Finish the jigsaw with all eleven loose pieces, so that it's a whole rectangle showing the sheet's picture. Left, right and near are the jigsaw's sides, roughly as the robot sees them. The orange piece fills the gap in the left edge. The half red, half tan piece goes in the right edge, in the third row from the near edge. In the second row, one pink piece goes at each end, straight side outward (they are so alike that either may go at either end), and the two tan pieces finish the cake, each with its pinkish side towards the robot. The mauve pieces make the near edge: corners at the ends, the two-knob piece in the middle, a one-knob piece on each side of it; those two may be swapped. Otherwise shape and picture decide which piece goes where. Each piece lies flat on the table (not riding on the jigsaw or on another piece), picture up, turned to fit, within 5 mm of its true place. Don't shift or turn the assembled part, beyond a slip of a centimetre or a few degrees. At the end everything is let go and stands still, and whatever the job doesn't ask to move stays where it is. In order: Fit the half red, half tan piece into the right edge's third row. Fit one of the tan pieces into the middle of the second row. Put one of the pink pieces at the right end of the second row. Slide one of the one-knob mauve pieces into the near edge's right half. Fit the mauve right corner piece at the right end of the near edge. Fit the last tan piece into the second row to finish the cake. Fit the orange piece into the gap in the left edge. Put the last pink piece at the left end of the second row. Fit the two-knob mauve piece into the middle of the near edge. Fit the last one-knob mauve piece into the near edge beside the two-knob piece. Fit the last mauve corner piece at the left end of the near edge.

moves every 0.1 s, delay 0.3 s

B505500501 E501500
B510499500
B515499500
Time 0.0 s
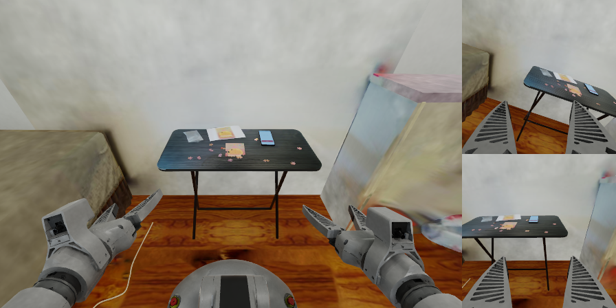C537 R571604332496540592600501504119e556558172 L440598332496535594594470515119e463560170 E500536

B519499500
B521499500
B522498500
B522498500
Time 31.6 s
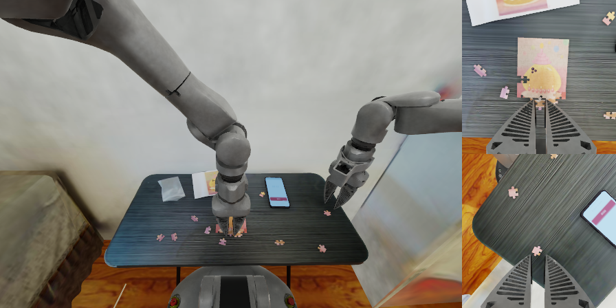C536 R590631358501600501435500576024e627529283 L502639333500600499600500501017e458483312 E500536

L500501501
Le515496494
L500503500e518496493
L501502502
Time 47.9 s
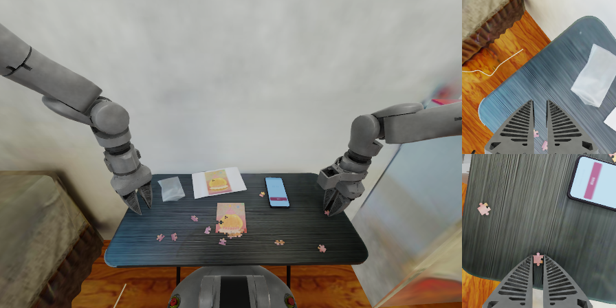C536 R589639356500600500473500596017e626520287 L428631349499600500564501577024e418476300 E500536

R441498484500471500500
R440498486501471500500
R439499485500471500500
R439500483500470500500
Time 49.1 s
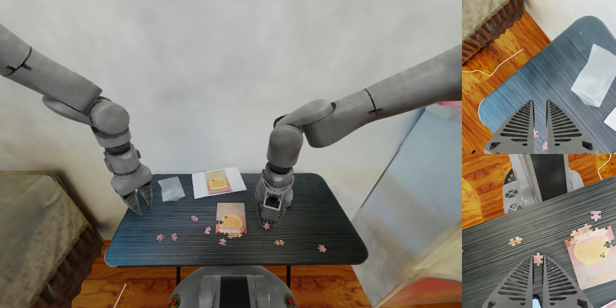C536 R525637338500600501402500521017e600516313 L428631349499600500564501577024e418476300 E500536

R487505496500493500500
R494506498
R497505499
R498505499
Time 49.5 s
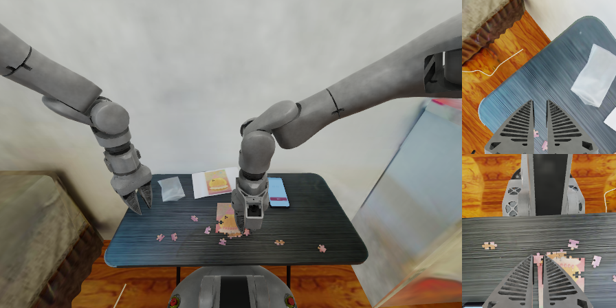C536 R513638334500600501400500500017e589516319 L428631349499600500564501577024e418476300 E500536

R498505500
R498505501
R499504501
R500504500
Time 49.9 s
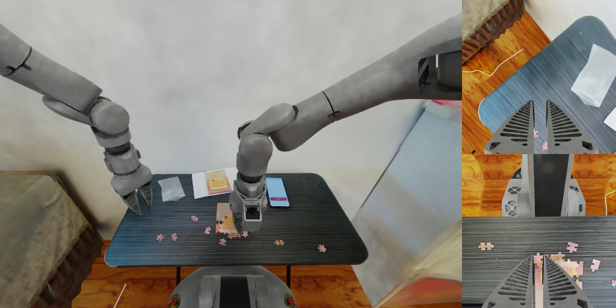C536 R512639333500600501400500499017e588517320 L428631349499600500564501577024e418476300 E500536

R500503500
R499503500
R499502500
R499502500
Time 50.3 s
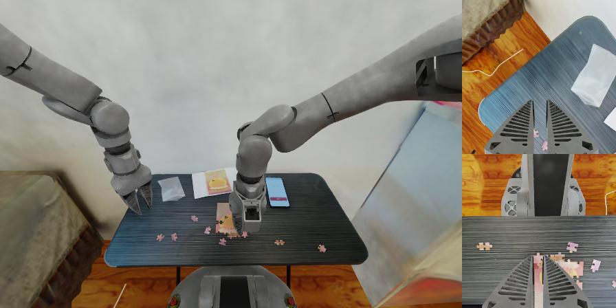C536 R512640333500600501400500499017e588518320 L428631349499600500564501577024e418476300 E500536

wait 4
R500500500500500500515
R500500500500500500515
R500500500500500500509
hold
hold
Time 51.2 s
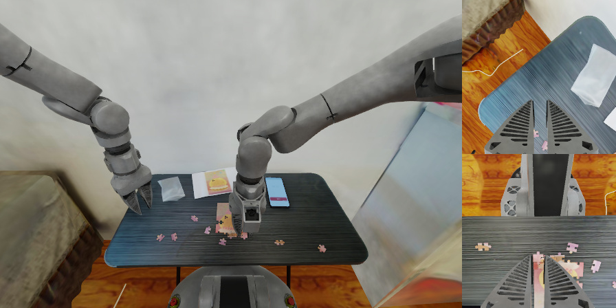C536 R512640333500600501400500499030e588518320 L428631349499600500564501577024e418476300 E500536

hold
R500497500
R500495500
R493491497500503500494
R486488495499506500494
R467491489500512500500
R454496485500517500500
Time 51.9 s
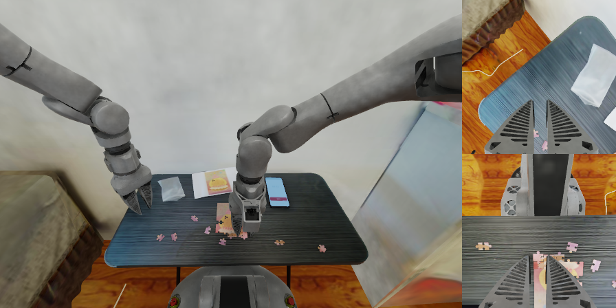C536 R511639333500600501400500500028e586518320 L428631349499600500564501577024e418476300 E500536

R462503483499513499500
R476507488499508499500
R489507493499504500500
R496506495e493498501
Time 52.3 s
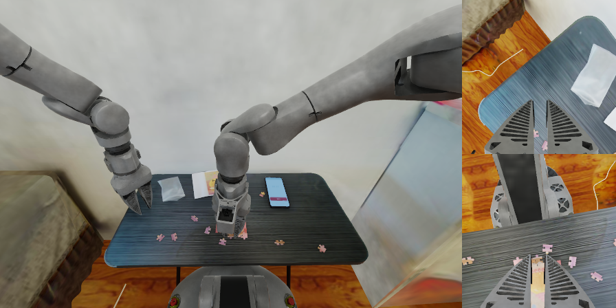C536 R497637330500600502402500519024e578519323 L428631349499600500564501577024e418476300 E500536

R498504497e495495501
R499502500
R500501499
R500502498
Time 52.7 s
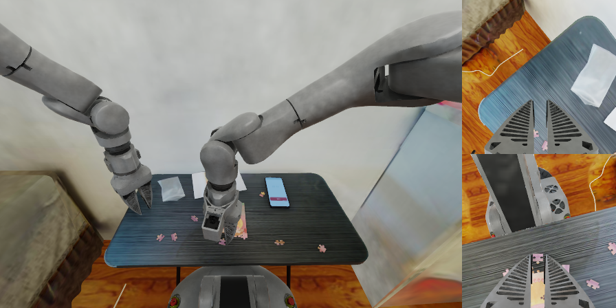C536 R494640328500600501402500522024e574521324 L428631349499600500564501577024e418476300 E500536

R500501497
R500500498
R500500497
R500500497
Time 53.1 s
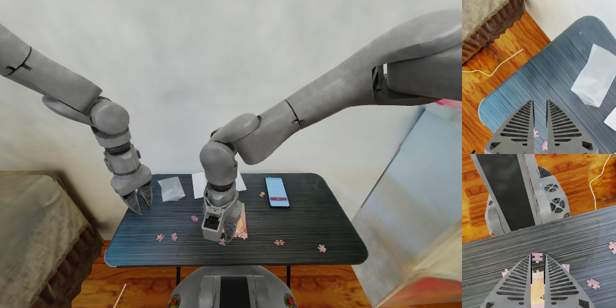C536 R494640328500600501402500522024e573521324 L428631349499600500564501577024e418476300 E500536

R500500498
R500500498
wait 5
R501501500
R501502500
R501503500
R501503500
R501503500
R500503501
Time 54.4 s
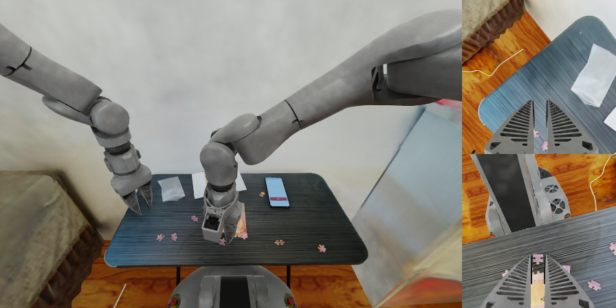C536 R495641328500600501402500522024e573521324 L428631349499600500564501577024e418476300 E500536

R500502501
R500502502
R500502502e496497501
R500502502e496497501
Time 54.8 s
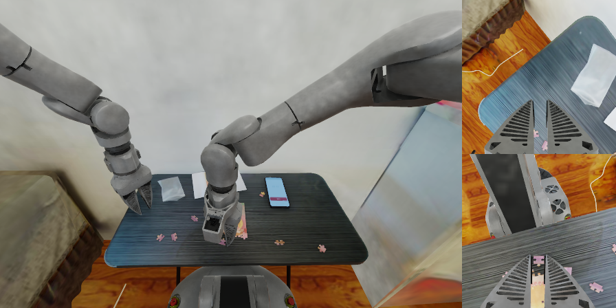C536 R495641327500600500403500522024e573521324 L428631349499600500564501577024e418476300 E500536

R500501502
R500501502
R500501502
R500502501
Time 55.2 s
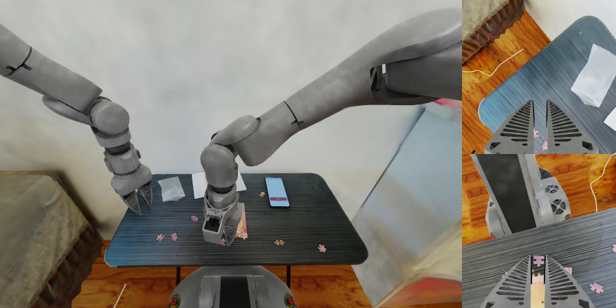C536 R495642327500600500402500522025e572520324 L428631349499600500564501577024e418476300 E500536

R500502501
R500501502
R500501502
R500501502
hold
R500501501
R500501501501500500491
R500501501501500500491
R500500502
R499499502
R499500502
R500500502
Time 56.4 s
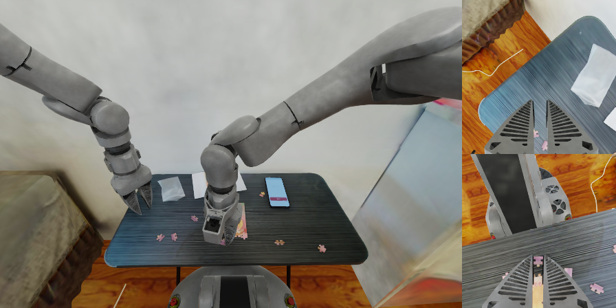C536 R495642327500600500402500522017e572520324 L428631349499600500564501577024e418476300 E500536

R500500502
R500500502
R500500502
R500500502
R500500502
R500500502
R500500502
R500500502
R500496502
R500492502
R504490503500498500500
R509491503500495500500
R521492505500488500500
R533494507501482499500
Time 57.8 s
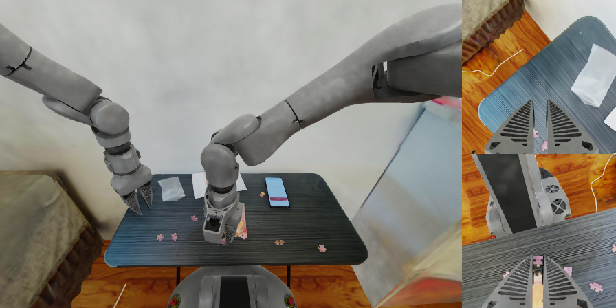C536 R496640327500600500402500521017e574518323 L428631349499600500564501577024e418476300 E500536

R526495507501486500500
R515497505501491501500
R507501504501496500500
R502503502
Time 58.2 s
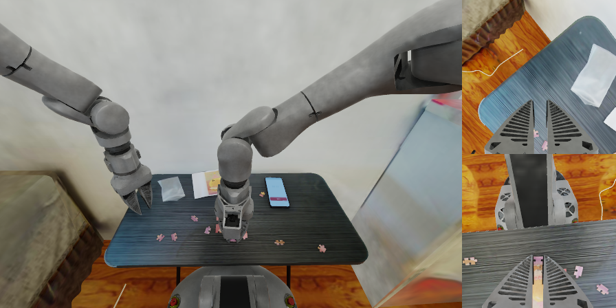C536 R505638328501600500400501503017e580515322 L428631349499600500564501577024e418476300 E500536

R500504502
R501504503
R500504503
R500504503
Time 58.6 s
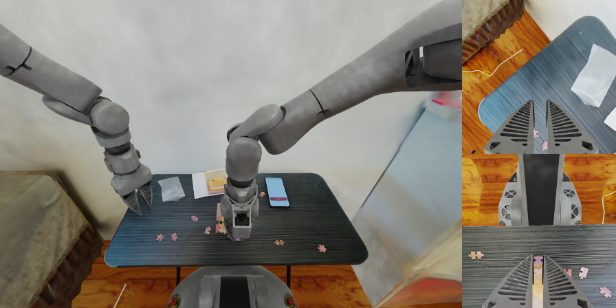C536 R507639328501600500400501499017e582514321 L428631349499600500564501577024e418476300 E500536

R500503503
R500502504
R500502504
R500502503
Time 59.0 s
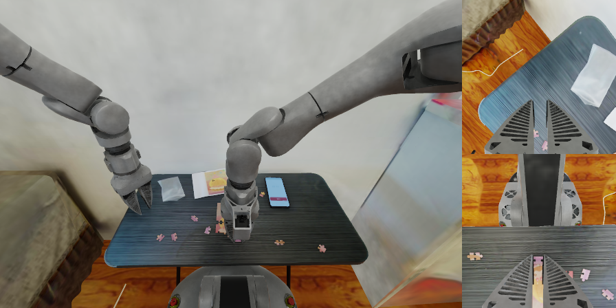C536 R507640328501600500400501499017e582515322 L428631349499600500564501577024e418476300 E500536

R500501503
R500501503
R500501502
hold
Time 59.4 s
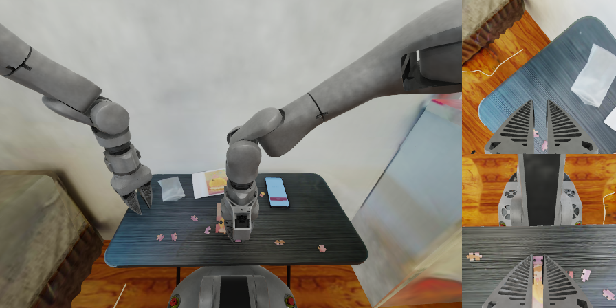C536 R507640329501600500400501499017e582515322 L428631349499600500564501577024e418476300 E500536

hold
hold
R500500500500500500515
R500499500500500500515
R500499500500500500509
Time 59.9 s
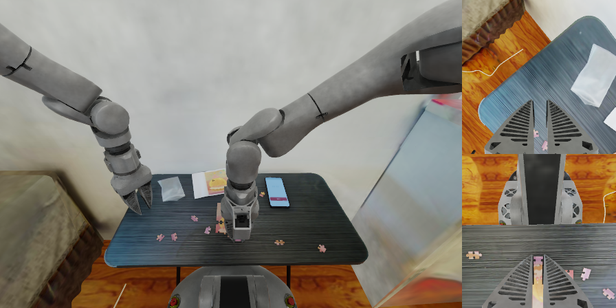C536 R507640329501600501400501499017e582515322 L428631349499600500564501577024e418476300 E500536

hold
hold
hold
R500497500
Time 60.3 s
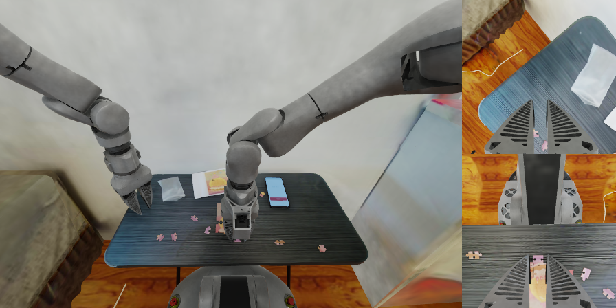C536 R507640329501600501400501499031e582515322 L428631349499600500564501577024e418476300 E500536

R500495500
R494490502500502501489
R488486503499504501489
R472488509500510500495
R459493515500514499500
R453501513500515500500
R453506512499516500500
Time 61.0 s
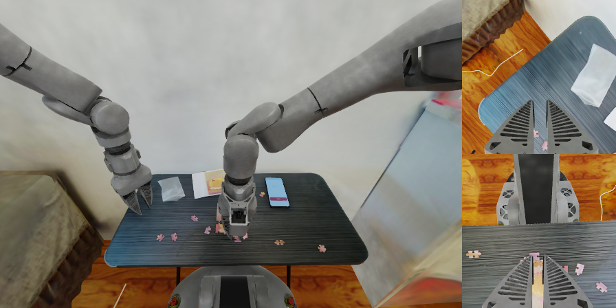C536 R501636332500600501400500506018e578515322 L428631349499600500564501577024e418476300 E500536

R466509507499512500500
R478510503499507500500
R489508499499503500500
R495506497
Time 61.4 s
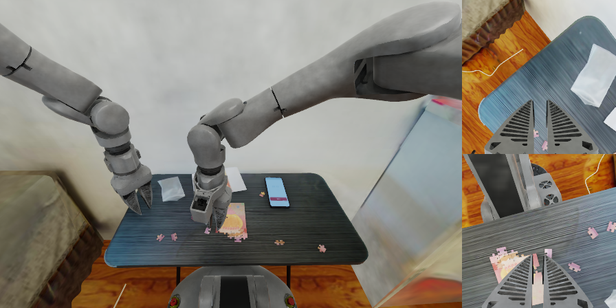C536 R485637338500600502404500526019e565520324 L428631349499600500564501577024e418476300 E500536

R498505497e494497500
R498504498e494495500
R499501499
R499501499
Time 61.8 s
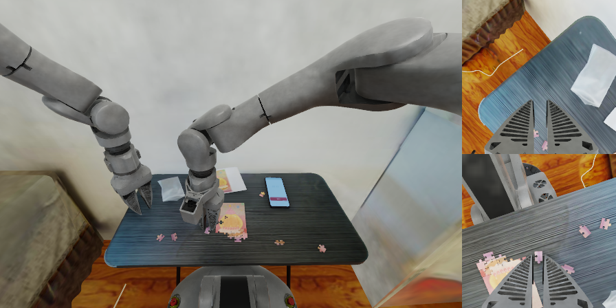C536 R482640338500600501404500529019e561523324 L428631349499600500564501577024e418476300 E500536

hold
hold
R500501498
R500501498
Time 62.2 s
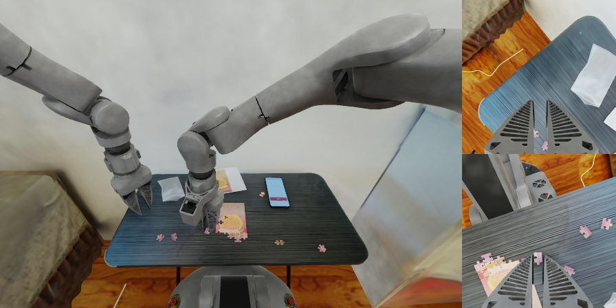C536 R482640338500600502404500529019e560522324 L428631349499600500564501577024e418476300 E500536

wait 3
R500501500500498500500
R500502500500496500500
R500502501500496500500
R501503502
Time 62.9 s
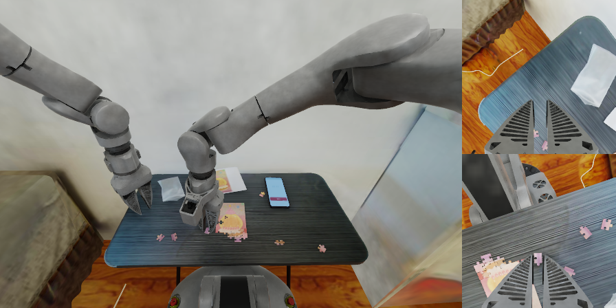C536 R482640337500600501404500528019e560522324 L428631349499600500564501577024e418476300 E500536

R501503502
R500503501
R500502501
R500502501e496496500
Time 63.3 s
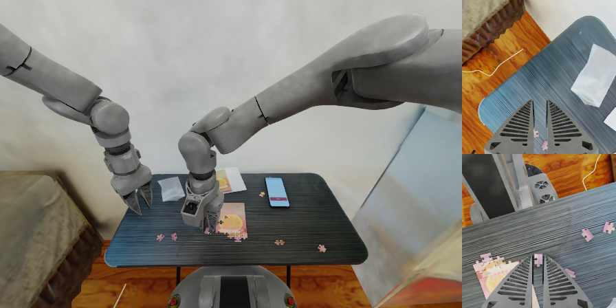C536 R482641337500600500403500526019e560522324 L428631349499600500564501577024e418476300 E500536

R500502502e496495500
hold
hold
hold
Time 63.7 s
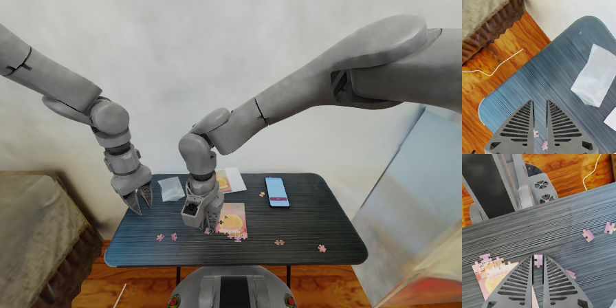C536 R482642337500600500403500525019e560522324 L428631349499600500564501577024e418476300 E500536

R501502501
hold
hold
R500501502
R500501501
R501501501
hold
R501501501
R500501501500500500492
R500501501500500500492
R500500502501500500495
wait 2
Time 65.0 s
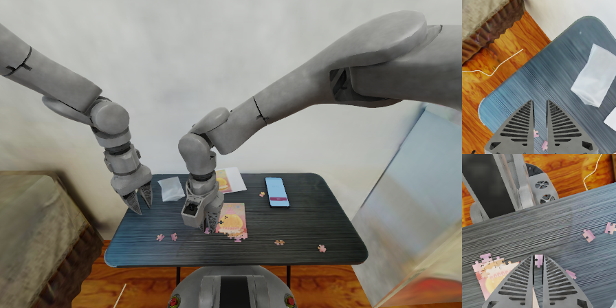C536 R482642338500600501403500525012e559521324 L428631349499600500564501577024e418476300 E500536

hold
hold
hold
hold
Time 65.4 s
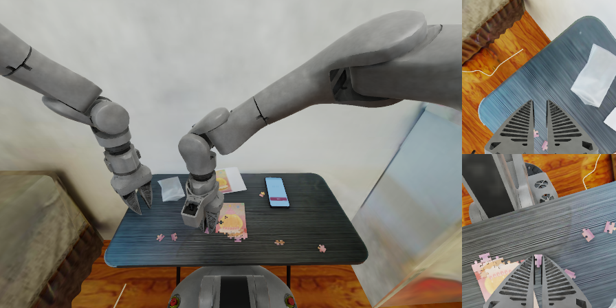C536 R482642337500600501403500525012e559521324 L428631349499600500564501577024e418476300 E500536

hold
R500496500
R500492500
R505492500500492500500
R508493498500486500500
R520494496500468500500
R528494494500453500500
R532494492499448500500
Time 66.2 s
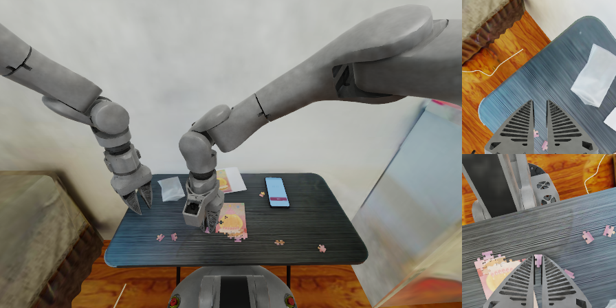C536 R483640337500600501401500515012e561519324 L428631349499600500564501577024e418476300 E500536

R532495492500448499500e517498499
R532496492500450499500e516504499
R528497489498452500500
R527498489498457500500
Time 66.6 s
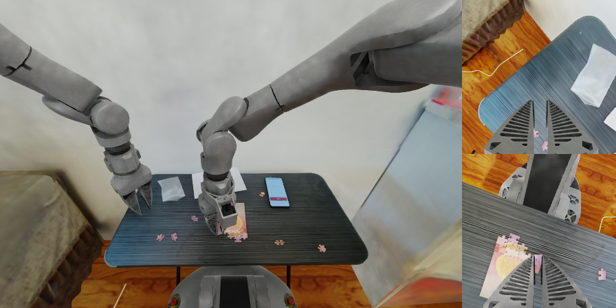C536 R496638335500600502415501447012e567515324 L428631349499600500564501577024e418476300 E500536

R525499489499460499500
R522500490499463500500
R521500490499466500500
R516501491499477500500
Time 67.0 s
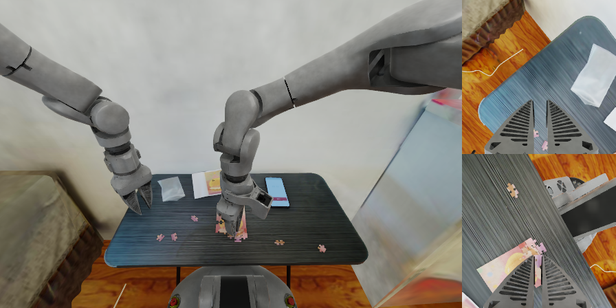C536 R506638332499600501465501406012e573517324 L428631349499600500564501577024e418476300 E500536

R509501493499486500500
R502502498499494500500e498484500
R500503500e494482500
R494500505
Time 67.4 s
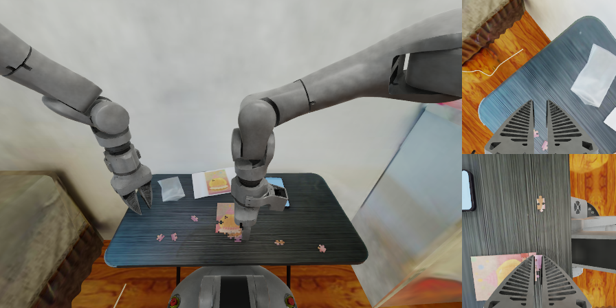C536 R513638329499600500500500400012e578519323 L428631349499600500564501577024e418476300 E500536

R496501503
R498502501
R498502500e497492500
R497502501e497491500
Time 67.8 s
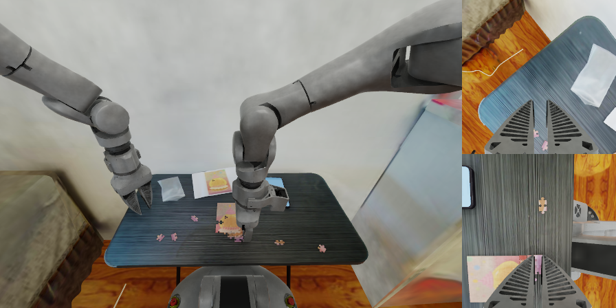C536 R514640329500600499501499400012e577516323 L428631349499600500564501577024e418476300 E500536

R495499502
R497499502
R498499501
R498499501
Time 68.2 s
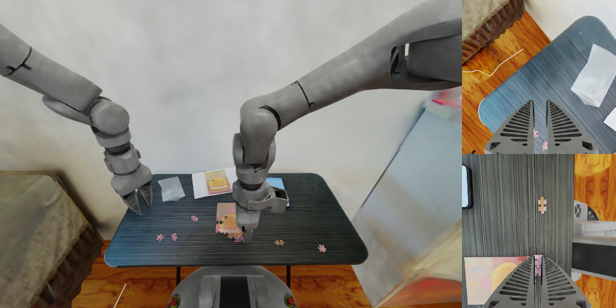C536 R514641329500600499501499400012e577514323 L428631349499600500564501577024e418476300 E500536

R498500501
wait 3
R499500500
R498499499501499500500
R498499500
R498500499
hold
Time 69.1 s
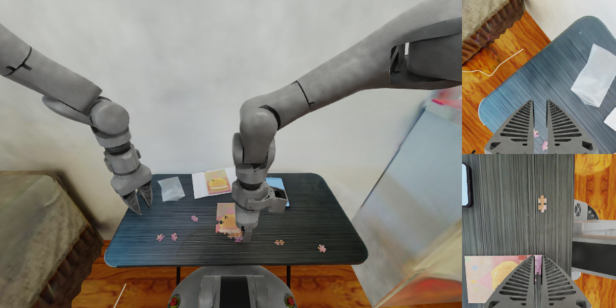C536 R513640329500600500501500400012e576514323 L428631349499600500564501577024e418476300 E500536

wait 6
R499500499
hold
hold
hold
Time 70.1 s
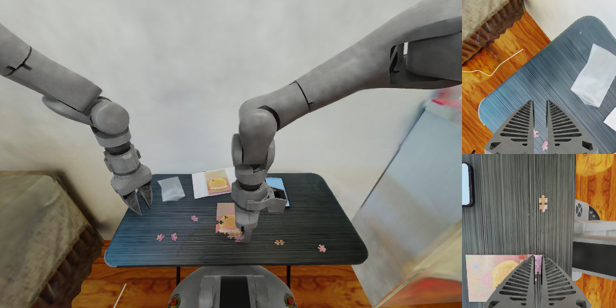C536 R513640329500600500502500400012e576514323 L428631349499600500564501577024e418476300 E500536

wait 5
R500501499
R501501499499501500500
hold
hold
hold
hold
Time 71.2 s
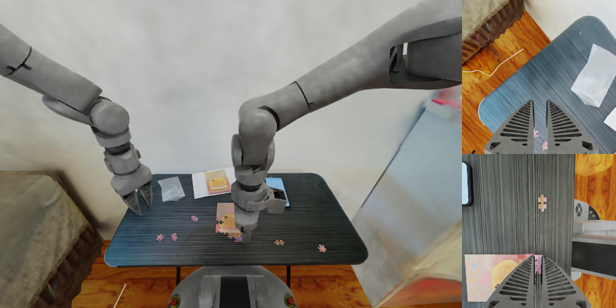C536 R513641328500600500502500400012e576514323 L428631349499600500564501577024e418476300 E500536

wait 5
R500500501
hold
hold
hold
hold
